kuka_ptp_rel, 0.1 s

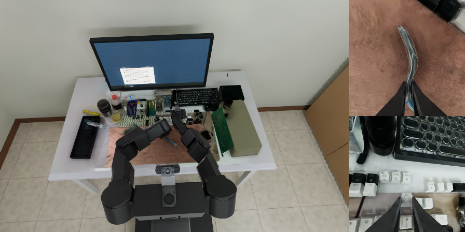R joints -55 -5 50 -26 -28 -28 40, 691 -94 25, 66 -19 -73, 0 -97 26, 16. L joints 60 -5 -74 63 110 81 -37, 506 31 24, 6 -4 -100, 50 -86 7, 10. Camera -165 -21 1294, 55 -2 -84, -5 -100 -1

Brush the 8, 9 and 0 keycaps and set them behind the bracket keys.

R: PTP_REL {A1 0.12, A2 0.03, A3 0.03, A4 -0.06, A5 -0.02, A6 -0.01, A7 -0.12}
R: GRIP(10.8)
L: PTP_REL {A1 -0.03, A2 0.02, A3 -0.03, A4 -0.10, A5 0.01, A6 -0.01, A7 0.01}
L: GRIP(0.0)
